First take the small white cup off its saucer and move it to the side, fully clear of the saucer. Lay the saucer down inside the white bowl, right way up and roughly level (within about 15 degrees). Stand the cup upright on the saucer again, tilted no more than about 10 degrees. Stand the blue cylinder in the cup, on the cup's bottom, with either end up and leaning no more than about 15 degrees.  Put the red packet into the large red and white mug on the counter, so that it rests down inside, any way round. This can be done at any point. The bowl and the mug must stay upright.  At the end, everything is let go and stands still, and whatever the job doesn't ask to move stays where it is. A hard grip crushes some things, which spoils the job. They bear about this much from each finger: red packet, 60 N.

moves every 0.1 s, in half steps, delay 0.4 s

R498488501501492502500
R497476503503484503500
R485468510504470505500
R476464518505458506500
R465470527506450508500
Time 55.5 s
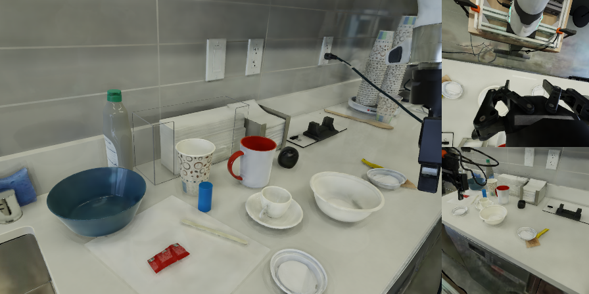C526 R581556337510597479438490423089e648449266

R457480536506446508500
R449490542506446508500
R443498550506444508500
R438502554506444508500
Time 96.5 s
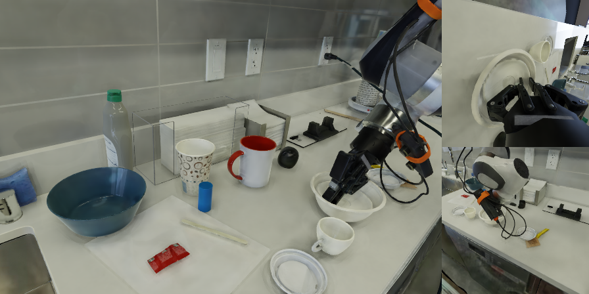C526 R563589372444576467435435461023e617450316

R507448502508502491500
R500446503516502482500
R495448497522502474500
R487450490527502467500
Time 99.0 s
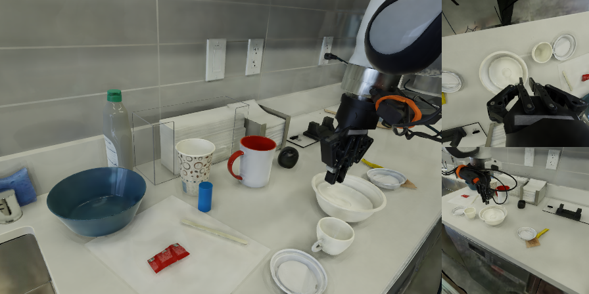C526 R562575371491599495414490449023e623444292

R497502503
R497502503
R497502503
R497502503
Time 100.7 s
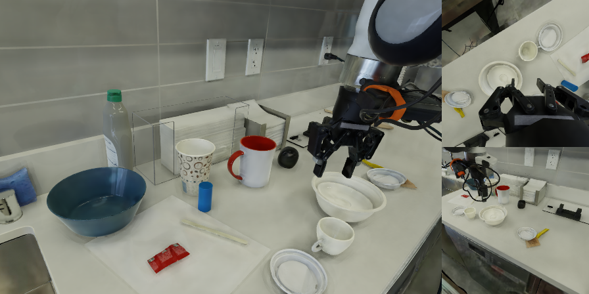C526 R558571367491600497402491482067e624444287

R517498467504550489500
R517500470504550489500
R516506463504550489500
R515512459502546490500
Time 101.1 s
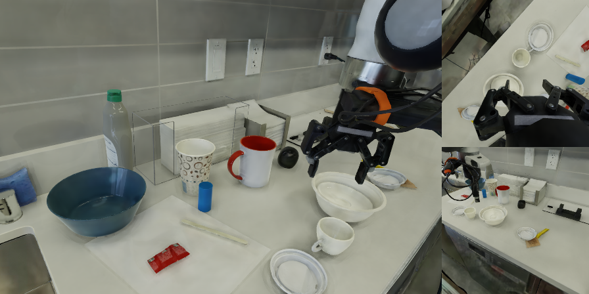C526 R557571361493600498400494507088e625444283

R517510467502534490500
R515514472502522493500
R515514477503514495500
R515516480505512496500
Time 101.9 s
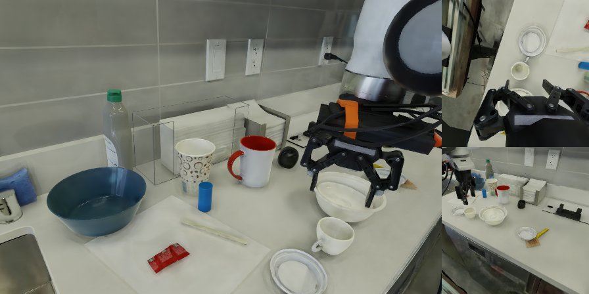C526 R557575351499600498410500544088e625444279

R506512485503506500500
R505510488
R504506492
R503504495
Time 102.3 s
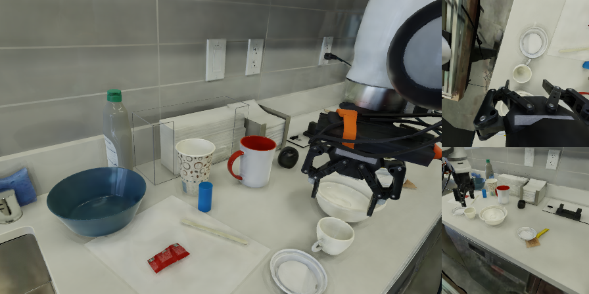C526 R557577349500600499412500547088e624444278

R502502496
R503502495
R503502495
R505500496
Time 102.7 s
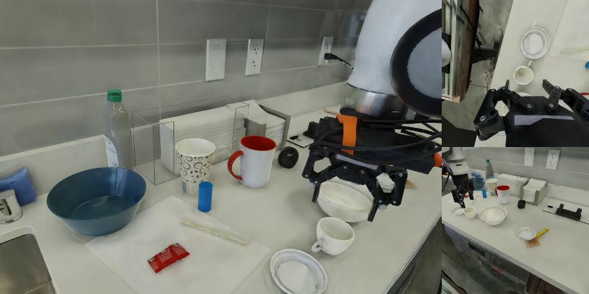C526 R557578348500600499412500548088e624444278

R504498499
R504496502
R503496503
hold
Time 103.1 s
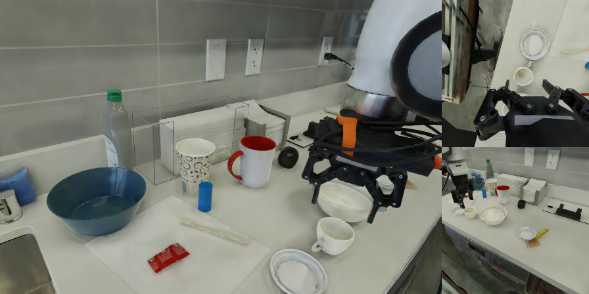C526 R557579347500600499412500548088e624444278

hold
hold
hold
hold
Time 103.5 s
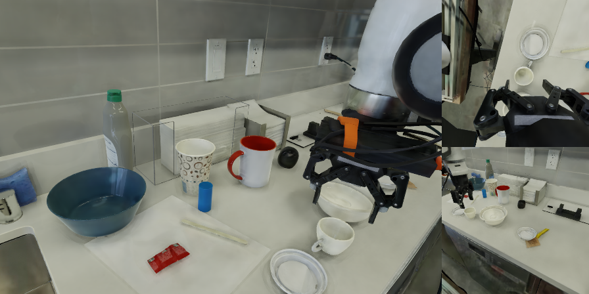C526 R557579347500600500413500549088e624444277

R500526500
R498552501
R498574501
R497590503
R497578503
R495564504
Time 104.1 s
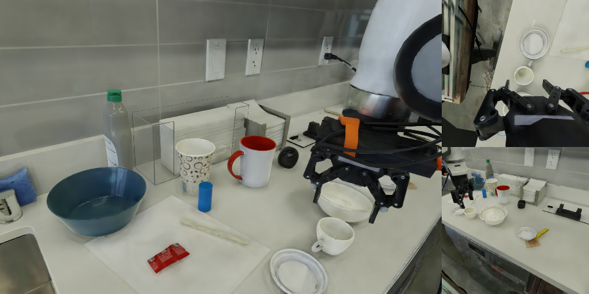C526 R558579348499600501413499549088e624444278

R494540505
R494522505
R492512506500500497460
R492506506500500497460
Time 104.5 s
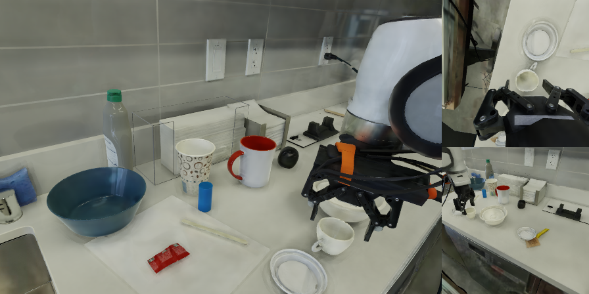C526 R558589347499600501413499549088e619444285

R492506506500498497460
R492506506500498497460
R492506506500500497460
R494506505499500498460
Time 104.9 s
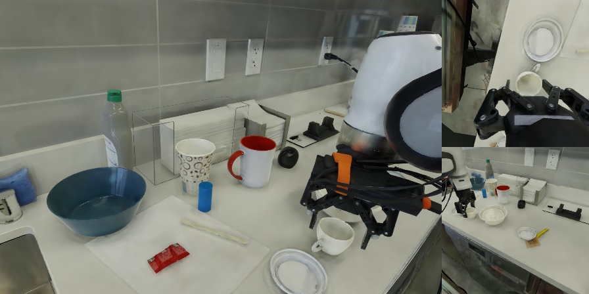C526 R558592347499600500413499549081e617444289

R496506501499500498460
R499506498499500498460
R500506497
R502506496
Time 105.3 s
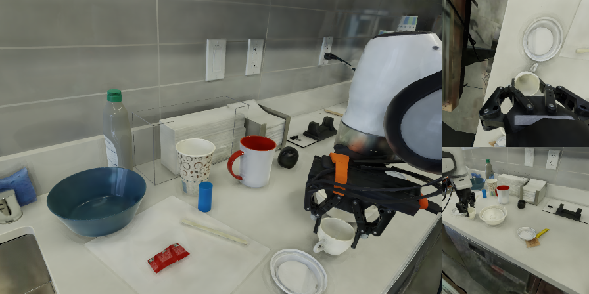C526 R558592348500600501413499549063e617445290

R503506495
R503506495
R503484495
R503462495
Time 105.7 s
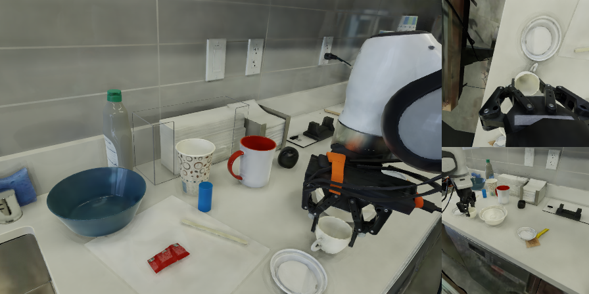C526 R557592348500600501413499549063e617445290

R506424500
R509384508
R519360531
R529350546501498504490
R539382559501496507490
R544418565498496507490
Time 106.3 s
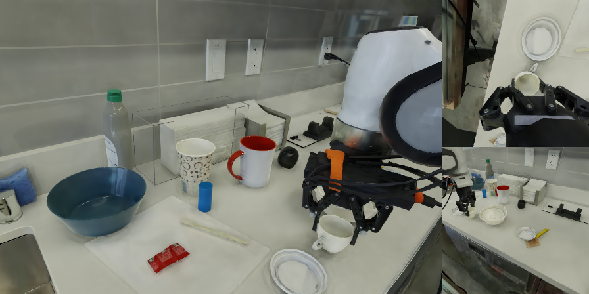C526 R557590348502600500413502549063e618444288

R546450564498496507490
R545476566497494505490
R541488565497494503490
R535494560497492503490
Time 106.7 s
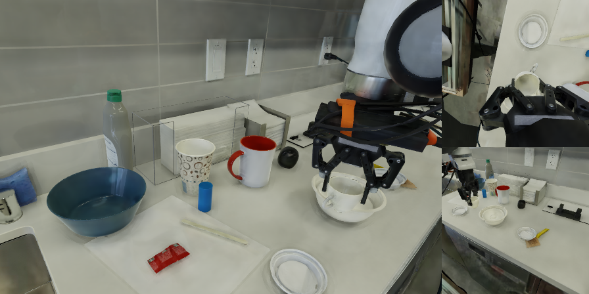C526 R562573357503600501414502551063e624444279

R527496553497492503490
R515494537498492501490
R510498531500492503490
R505500525500494503490
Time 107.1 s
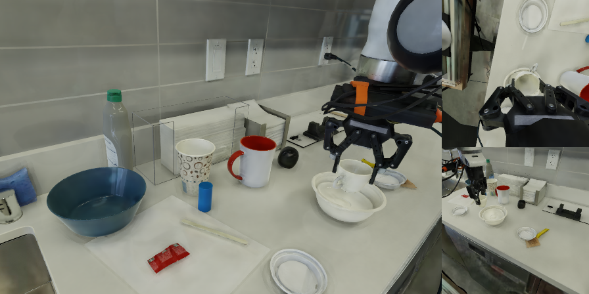C526 R569570367501600501414501552063e624444280

R505500525501494504490
R506500523503494503490
R506498523503492503490
R505498522503492503490
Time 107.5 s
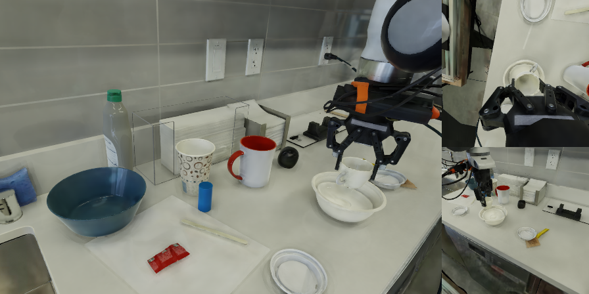C526 R572572373502600499414502551063e623444285

R505496522503492503490
R505496522503494503490
R504492517503494503490
R502490514503494503490
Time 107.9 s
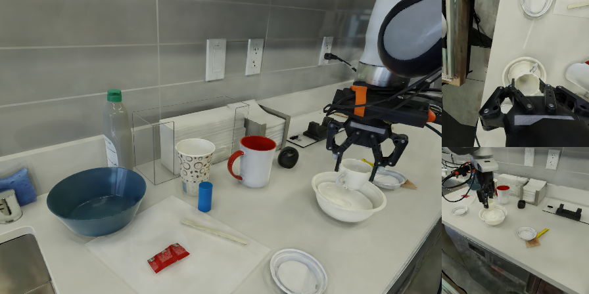C526 R574574375502600499414502551063e622444288

R499486511503494503490
R499484508504494505490
R499484508504494505490
R499484508503494503490
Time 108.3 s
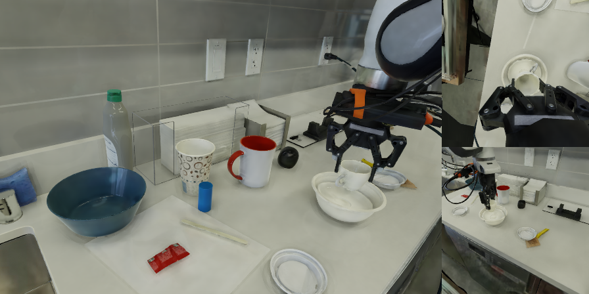C526 R575576377502600499414502551063e622444291

R498486504503494503490
R497486500
R499490496
R496492493
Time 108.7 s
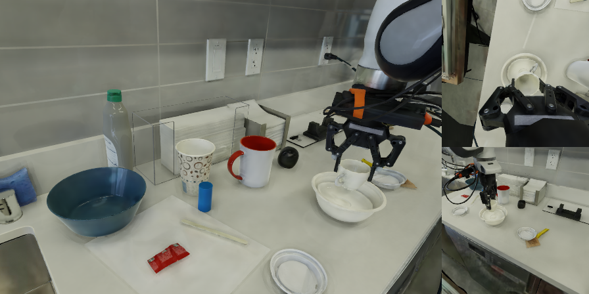C526 R575576377502600499414502551063e622444291

R498496491
R499500490
R501504489
R502504490
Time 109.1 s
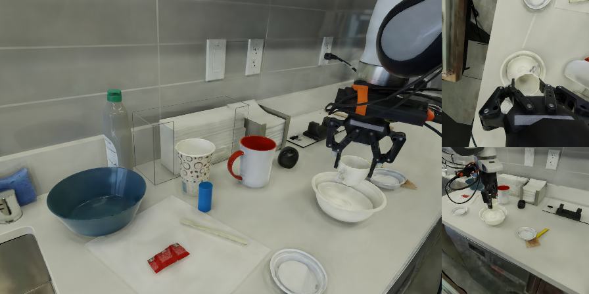C526 R575574379501600501413500549063e622444291

R502502493
hold
hold
hold
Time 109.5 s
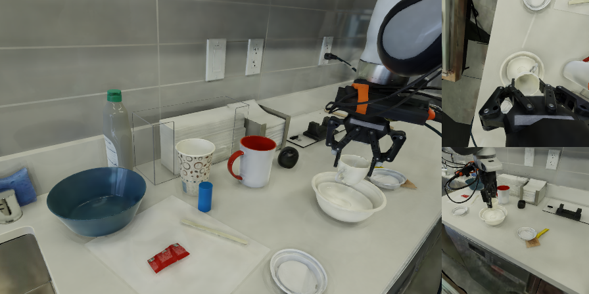C526 R574574378501600501412500548063e622444290

hold
hold
R499512498496500508490
R497522500493500516490
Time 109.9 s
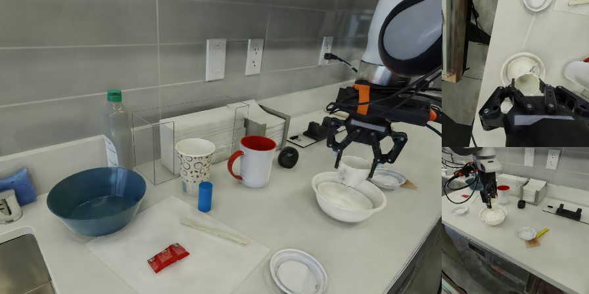C526 R574574378500600500413500549063e623444290

R500538503493500519490
R499548508496500517490
R498552510497500513490
R493552511499500508490
R493546511
R492540512
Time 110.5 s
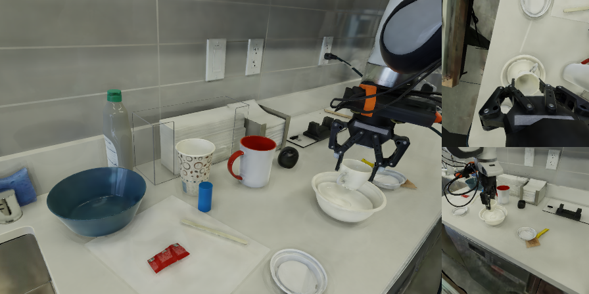C526 R575576376493600496413496549063e623444290

R493536511
R495532512
R495530512
R495530512
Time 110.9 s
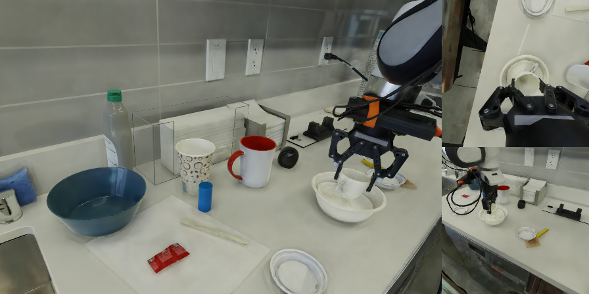C526 R575581376489599495413493549063e622444294

R496528511
R496522511
R495518509
R495514509503500500517
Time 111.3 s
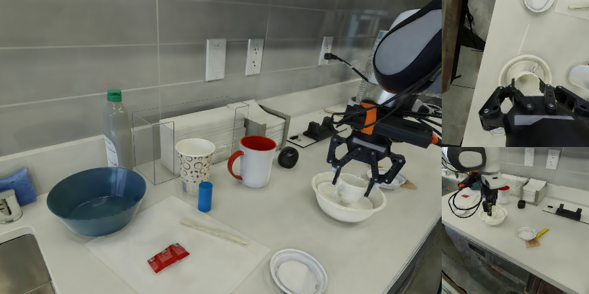C526 R575584376488599495413492549063e621445297

R495512509503500500517
R496512511503500500517
R496512508503500500512
R497510505
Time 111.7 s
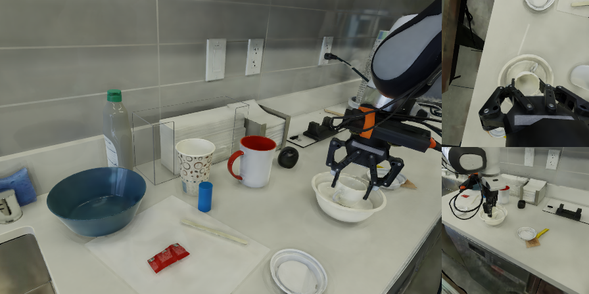C526 R575586376488599495413493549063e621445299

R500506503
hold
hold
hold
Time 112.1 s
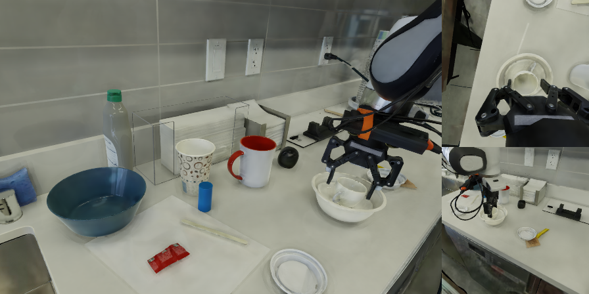C526 R574587378488599496413492549079e620445300

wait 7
R503474500500498500500
R507450499499496498500
R496414495500490497500
R485386492500486497500
R460406489502480493480
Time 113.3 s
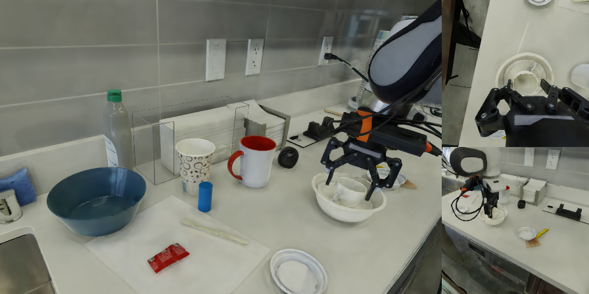C526 R574588378488599496413491549080e620445300

R436436486502478493480
R422472485502476490482
R413496487499478490492
R410506489499482490500
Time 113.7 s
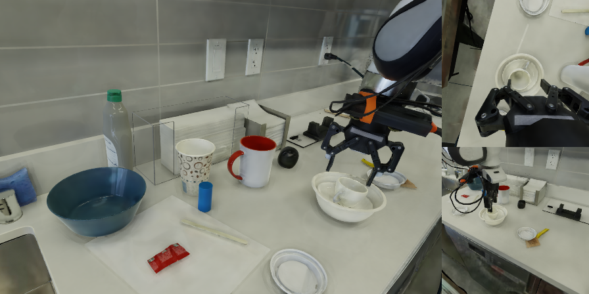C526 R572577379487599496411490545079e622444294

R407512495498484488500
R432512500497490490500
R430512501498492491500
R426512502498490491500
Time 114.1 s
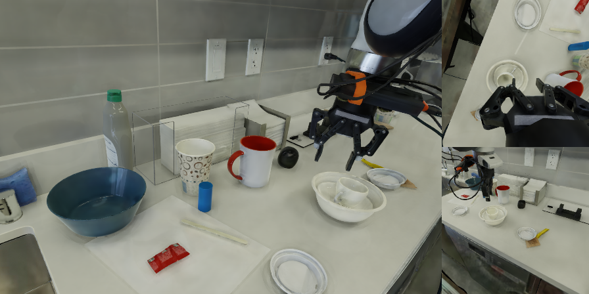C526 R560570377489599498406490532059e622444291

R413510500499488490500
R428510498498492491500
R425510498498492491500
R422512500498490491500
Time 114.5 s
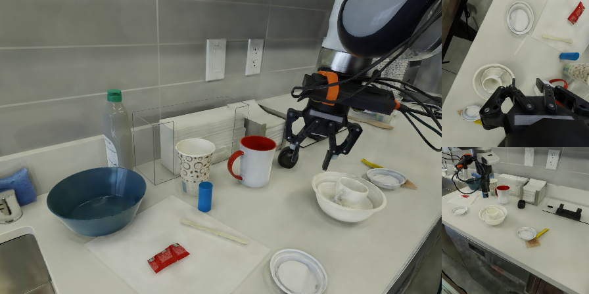C526 R548570376490600498403491524059e618445296

R412510501499488490500
R429512499499492490500
R425512501499490490500
R420512502499488490500
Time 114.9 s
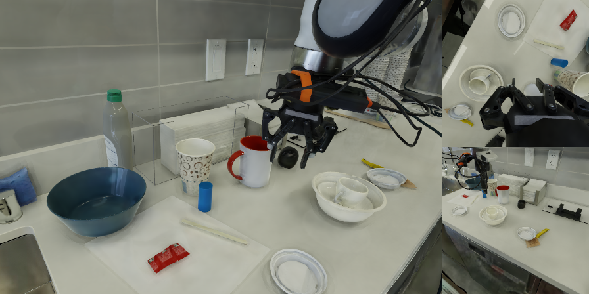C526 R536570375492600498402492517059e614446301

R409512501499486490500
R428512501499490493500
R425514501501488492500
R429516502501488492500
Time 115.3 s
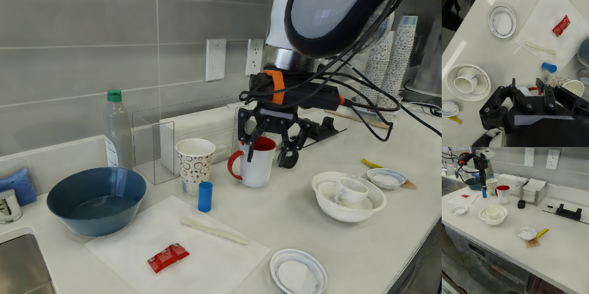C526 R525570375494600499401494509059e609449307

R427516504501488492500
R433516501501488492500
R443518504501492492500
R454520505501496492500
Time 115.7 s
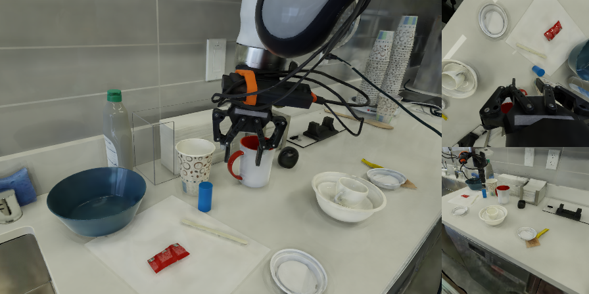C526 R513570374495600499400495500059e604452312

R464520504499498493500
R471518503499500493500
R477516504499502493500
R480516504502502493500
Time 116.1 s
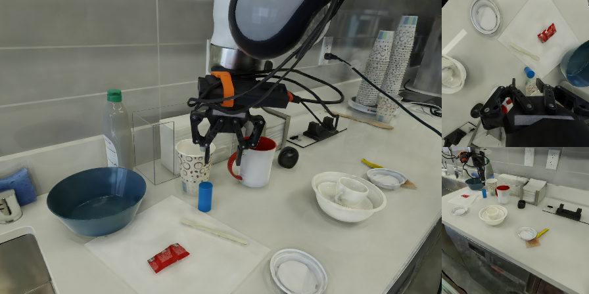C526 R504571374497600500400497492059e599455316

R480516504502502493500
R481516503502502493500
R486514502500502494500
R491512502500504494500
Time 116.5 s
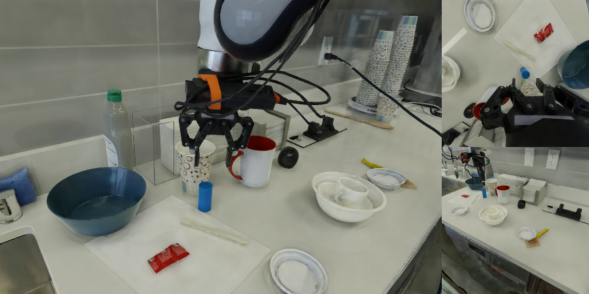C526 R499572374497600499401497489059e596458318

R497510503500504494500
R500510503500504494500
R503508503500504494500
R503510503500504494500
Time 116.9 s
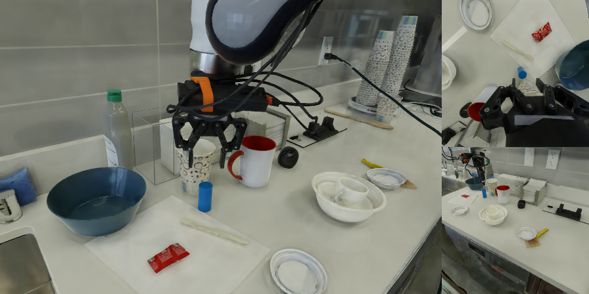C526 R497573374498600500401498488059e594459319

R501508502500504494500
R500506500
hold
hold
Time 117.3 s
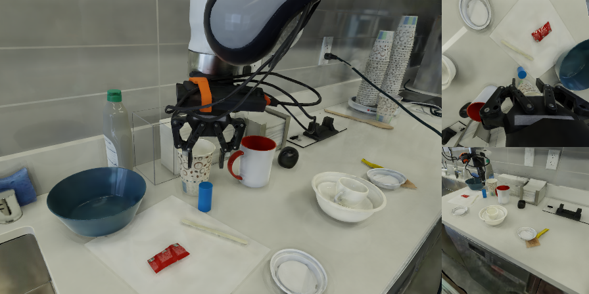C526 R496573374498600500401498488059e593460320

hold
hold
hold
R505522496
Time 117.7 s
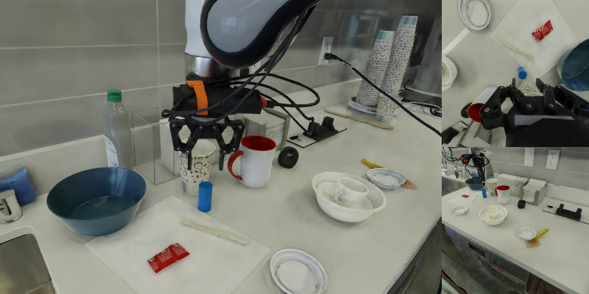C526 R496575374500600500401500490059e593461321

R505544493
R505562493
R502574493
R500564494
R500550497
R502528499
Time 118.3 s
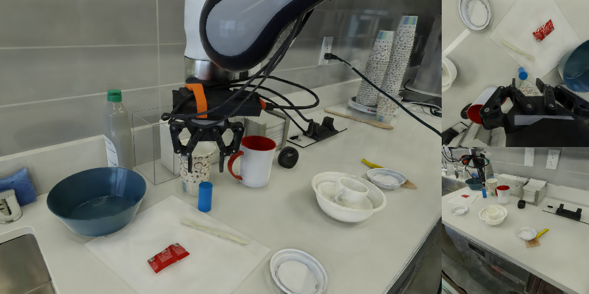C526 R497577374501600500401501490059e592461322

R503512500
R504504502504500505460
R504502502504500505460
R504502502505500503460
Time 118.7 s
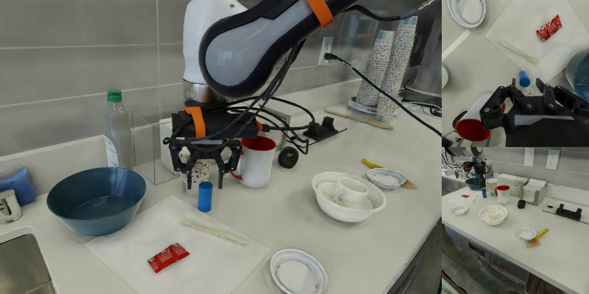C526 R497586373502600498401502490059e590464324

R506502500504500502460
R507502499504500502463
R506500498503500500471
R507500496501500502471
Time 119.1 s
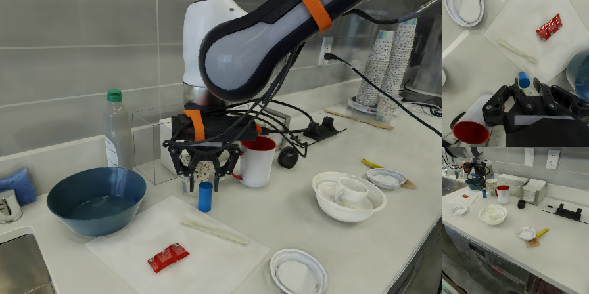C526 R496587373501600498401501490042e589465325

R506500498500500500471
R506500498
hold
hold
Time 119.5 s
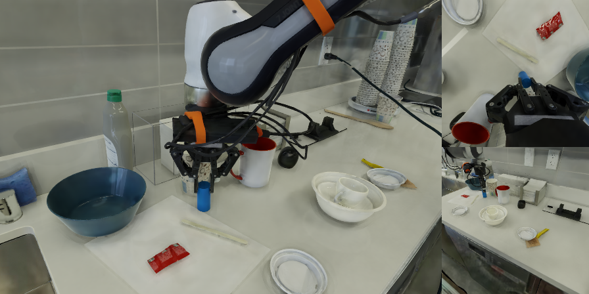C526 R496587373500600500401500490029e590464324

hold
R499474498
R499450498
R513406500
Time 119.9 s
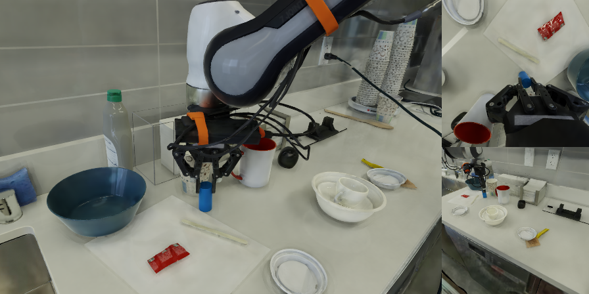C526 R497587373500600501401500490029e590463323

R527370498
R561362498
R591368499
R611408498
R617444496
R613470491496496501490
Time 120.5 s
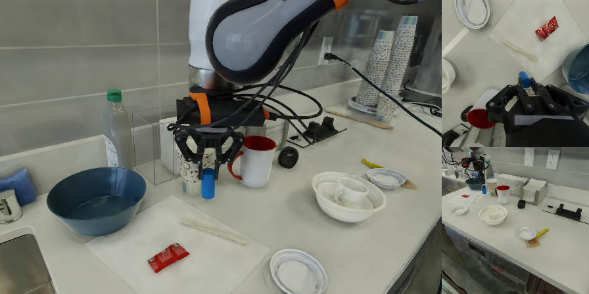C526 R499576374500600502400501491029e594460319

R583486490496496501490
R578490490496494501490
R576492494497494503490
R584492497498494504490
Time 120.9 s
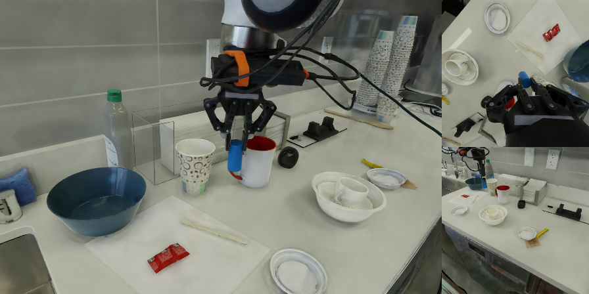C526 R513562376501600502400501492029e604451310

R567492502500494506490
R569490502500494506490
R572490499500494506490
R581490500500494506490
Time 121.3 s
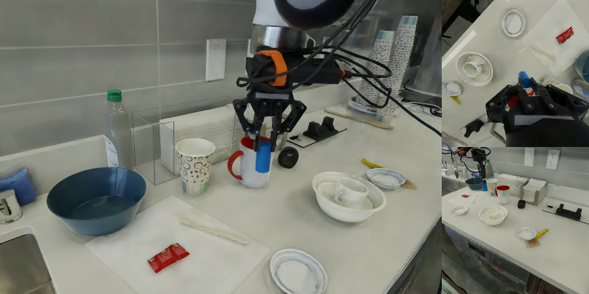C526 R527562375503600500400503492029e610448304

R564490501500494506490
R567488502501494507490
R569488502501494507490
R579490504500494506490
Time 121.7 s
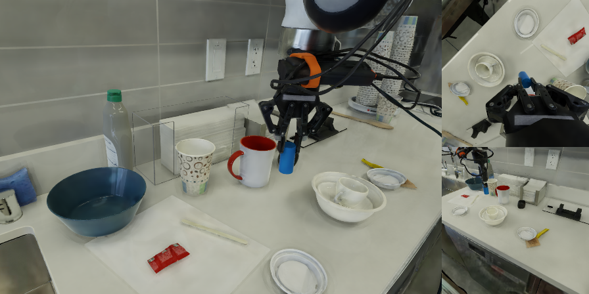C526 R539562375503600500400503492029e615446299

R564490504501494504490
R565490506501494504490
R564492504502494506490
R565492506502494506490
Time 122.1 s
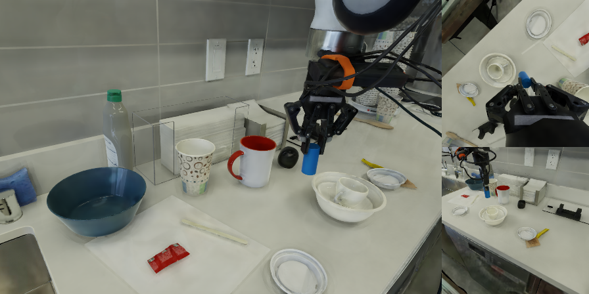C526 R551562376502600499400502492029e620444293

R560492507502494506490
R539490506502494506490
R526494507501494504490
R519496507501494504490
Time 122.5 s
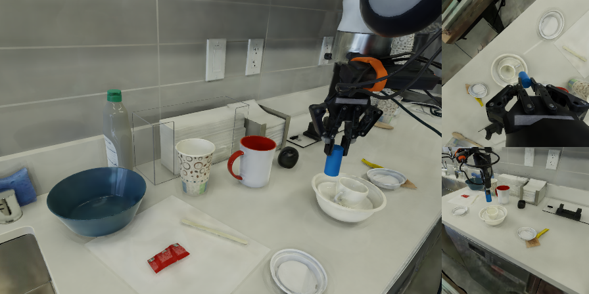C526 R563562376503600499400503492029e624444288

R518498509501494504490
R517498511501494504490
R515496511501494504490
R513496512502494506490
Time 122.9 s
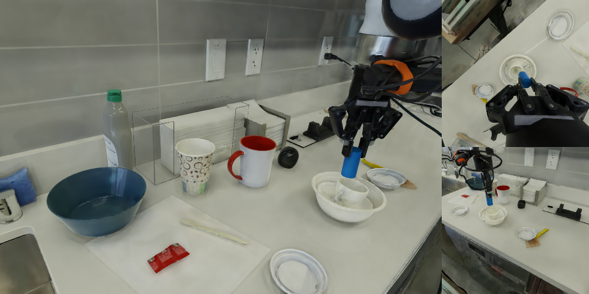C526 R571563376502600499400502492029e627444285

R510494512504494505490
R510494512503494503490
R507492512503494503490
R503492513503494503490
